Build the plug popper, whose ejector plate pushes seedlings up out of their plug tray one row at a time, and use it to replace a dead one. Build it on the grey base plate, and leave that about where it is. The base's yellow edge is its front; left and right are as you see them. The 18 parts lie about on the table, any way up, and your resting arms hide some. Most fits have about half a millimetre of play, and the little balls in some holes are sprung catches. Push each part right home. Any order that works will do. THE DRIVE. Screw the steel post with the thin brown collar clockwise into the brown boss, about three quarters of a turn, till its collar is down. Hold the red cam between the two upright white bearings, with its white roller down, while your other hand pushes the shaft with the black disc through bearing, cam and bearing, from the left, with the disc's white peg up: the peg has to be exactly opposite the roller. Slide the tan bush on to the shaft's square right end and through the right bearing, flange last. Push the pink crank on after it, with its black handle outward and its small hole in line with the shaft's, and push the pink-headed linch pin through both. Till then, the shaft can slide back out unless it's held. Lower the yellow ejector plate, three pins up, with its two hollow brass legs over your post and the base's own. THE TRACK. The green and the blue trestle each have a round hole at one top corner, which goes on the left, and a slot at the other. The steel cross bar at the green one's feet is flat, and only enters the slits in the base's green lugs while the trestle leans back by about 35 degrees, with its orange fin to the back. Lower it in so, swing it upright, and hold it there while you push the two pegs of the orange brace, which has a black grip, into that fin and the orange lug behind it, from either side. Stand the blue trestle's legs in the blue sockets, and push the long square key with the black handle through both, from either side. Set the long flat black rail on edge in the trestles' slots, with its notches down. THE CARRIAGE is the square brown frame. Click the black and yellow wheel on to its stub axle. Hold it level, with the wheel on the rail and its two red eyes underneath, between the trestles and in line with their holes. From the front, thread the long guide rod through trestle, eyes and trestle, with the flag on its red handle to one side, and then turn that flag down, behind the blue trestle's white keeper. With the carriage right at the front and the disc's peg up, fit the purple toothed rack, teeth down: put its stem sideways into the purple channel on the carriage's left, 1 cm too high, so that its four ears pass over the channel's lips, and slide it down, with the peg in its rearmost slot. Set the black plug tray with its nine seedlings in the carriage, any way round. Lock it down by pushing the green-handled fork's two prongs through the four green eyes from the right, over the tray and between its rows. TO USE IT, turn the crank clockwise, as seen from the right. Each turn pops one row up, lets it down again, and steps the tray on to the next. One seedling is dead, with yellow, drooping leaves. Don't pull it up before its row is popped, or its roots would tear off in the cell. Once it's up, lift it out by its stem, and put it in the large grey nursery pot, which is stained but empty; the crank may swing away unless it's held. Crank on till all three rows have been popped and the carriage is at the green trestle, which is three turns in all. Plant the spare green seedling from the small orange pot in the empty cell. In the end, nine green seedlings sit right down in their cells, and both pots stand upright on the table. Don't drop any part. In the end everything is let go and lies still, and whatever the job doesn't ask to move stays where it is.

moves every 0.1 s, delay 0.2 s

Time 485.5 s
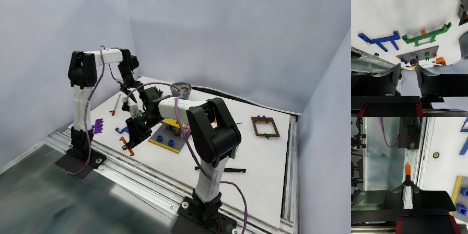C539 R451639372421562495530544585014 L449642459522596485572494569048

L490509513514476519500
L491510513515477517500
L490514509513482514500
L491515507512486511500
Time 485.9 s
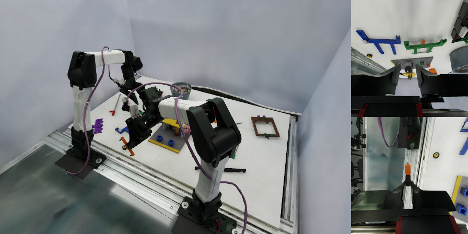C539 R451639372421562495530544585014 L448646460509599494558500582048

L492510508511490508500
L492507509509493507500
L492503508508496506500
L491503506507497506500
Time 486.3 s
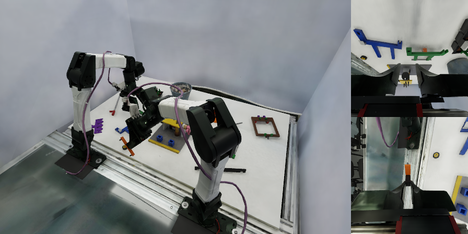C539 R451639372421562495530544585014 L447652459502600497548502587048

L490505503506498507500
L490505503505498507500
L491502504505498506500
L494499505505498505500
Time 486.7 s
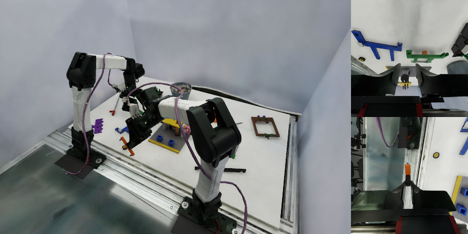C539 R451639372421562495530544585014 L447654459500600498547502588048

L495497504504499504500
L495497504504499504500
L495497504504499504500
L495497504504499504500
L495497504504499504500
L495497504504499504500
L495497504504499504500
L496497504504499503500
